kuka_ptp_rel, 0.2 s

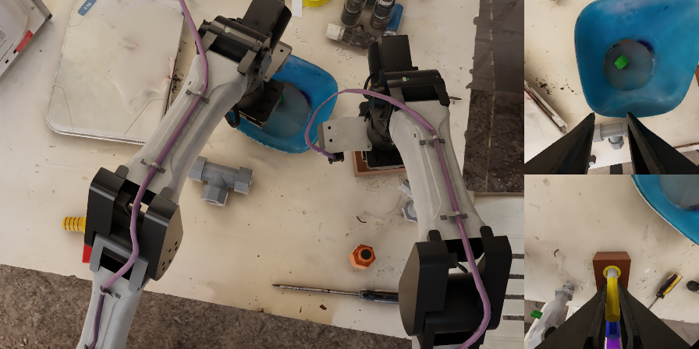R joints 14 133 113 -70 1 -91, 439 -124 69, 1 -2 -100, 97 26 1, 13. L joints -17 137 127 -75 0 2, 466 91 98, 8 -3 -100, -32 -95 0, 40. Camera 142 12 990, 23 4 -97, 17 -99 0

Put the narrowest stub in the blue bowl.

R: GRIP(0.0)
L: PTP_REL {A1 0.60, A2 -2.23, A3 -3.66, A4 0.60, A5 0.08, A6 8.78}
L: GRIP(40.0)
